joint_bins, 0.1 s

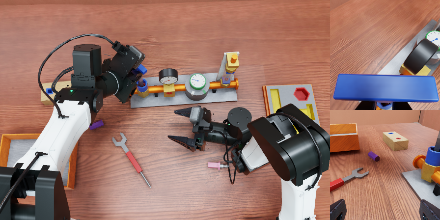R joints 25 122 28 79 -50 -12, 297 20 71, 27 95 -17, 96 -27 1, 70. L joints -6 94 60 -11 29 28, 418 121 159, 55 -55 -63, -71 -70 -1, 14. Camera 37 41 896, 35 1 -94, -3 -100 -2

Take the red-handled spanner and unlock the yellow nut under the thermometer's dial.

138 119 122 121 149 131 92 128 128 130 126 130 129 0
